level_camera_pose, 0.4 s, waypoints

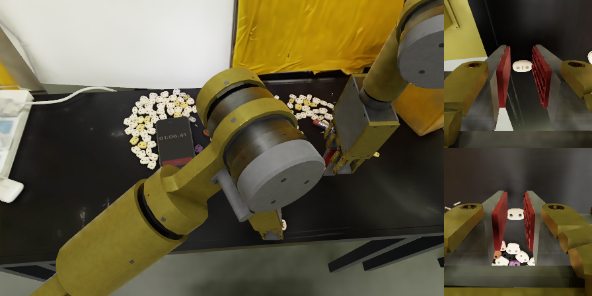R 222 508 267, 3 100 0, 4 0 -100, 14. L 111 536 162, 28 96 -1, 6 0 100, 19. Camera 559, 2 86 51, 100 -2 0
R555627317503600500504500400014 L528634291528596499506500600019

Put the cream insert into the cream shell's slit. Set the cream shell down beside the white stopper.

R544632291498600500493500400013 L528634291528596499506500600021
